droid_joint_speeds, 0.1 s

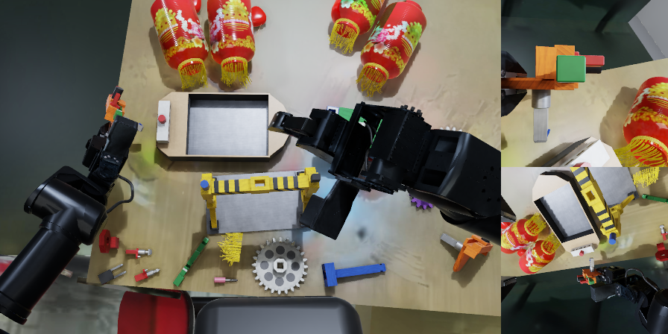R joints -40 -44 38 -134 28 -2 80, 393 -42 423, 37 53 -76, 24 74 63, 55. L joints -9 45 -33 -97 29 40 20, 503 335 79, 76 11 -64, -26 -85 -46, 10. Camera 155 20 1162, 24 0 -97, 0 -100 0

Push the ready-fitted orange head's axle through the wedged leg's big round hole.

[0.00, 0.00, 0.00, 0.00, 0.00, 0.00, 0.00, 0.48, 0.00, 0.00, 0.00, 0.00, 0.00, 0.00, 0.00, 1.00]
